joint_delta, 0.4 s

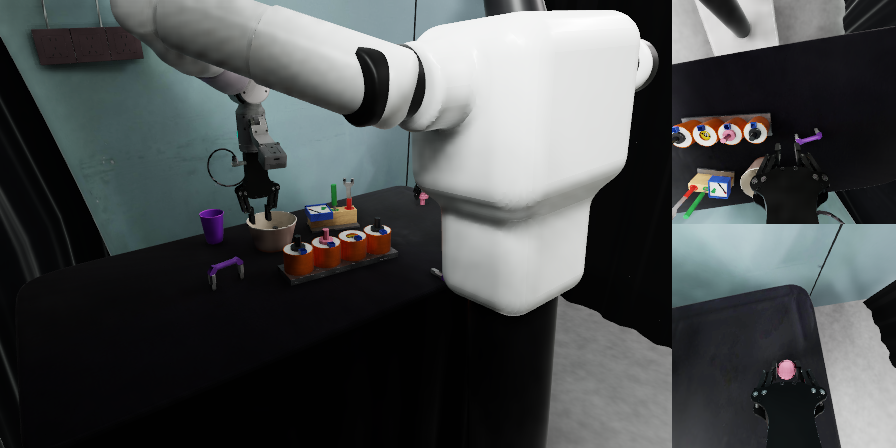R joints 61 37 -67 -35 80 38 -5, 652 -417 35, 54 -6 -84, -11 -99 0, 34. L joints -118 36 129 -88 4 -50 -58, 423 224 170, -6 1 -100, 5 100 1, 29. Camera -438 532 525, 80 -46 -39, -50 -87 -1

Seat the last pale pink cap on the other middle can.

R503516507467510517479466 L501505498506492501509501
